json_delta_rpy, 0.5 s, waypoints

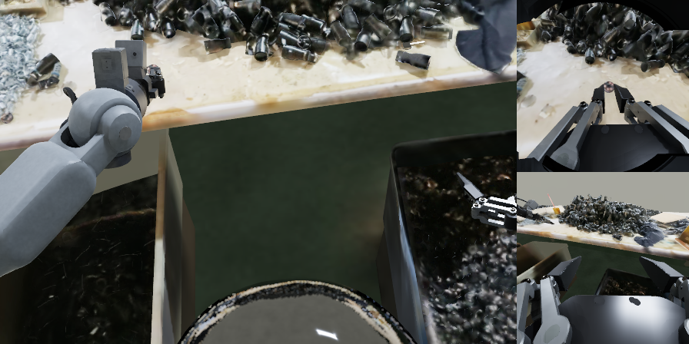R 418 -319 103, 92 28 -28, 30 -95 1, 98. L 728 183 33, 81 -10 -57, -13 -99 -1, 20. Camera 0 0 854, 51 1 -86, -10 -99 -7

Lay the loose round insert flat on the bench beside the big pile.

{"left": {"position": {"x": -15.0, "y": -70.9, "z": -18.0}, "rotation": {"roll": -0.3, "pitch": -0.1, "yaw": -0.7}, "grip": 0.00}}
